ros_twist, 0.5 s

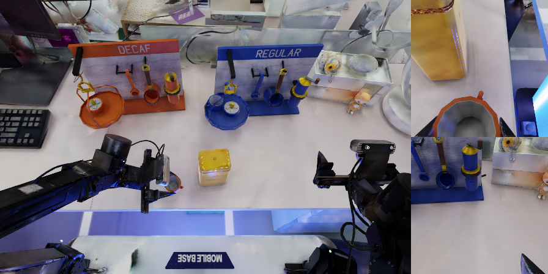R 235 -327 209, 91 1 -42, 1 -100 0, 87. L 208 75 69, 5 -82 -57, -100 -6 0, 47. Camera 0 -5 716, 48 -2 -88, 1 -100 2

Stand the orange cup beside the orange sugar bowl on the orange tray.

right_twist: {linear: {x: 0.000, y: 0.000, z: 0.000}, angular: {x: 0.00, y: 0.00, z: 0.00}}
right_gripper: {position: 0.087}
left_twist: {linear: {x: 0.084, y: 0.068, z: 0.032}, angular: {x: 0.00, y: 0.04, z: 1.06}}
left_gripper: {position: 0.031}
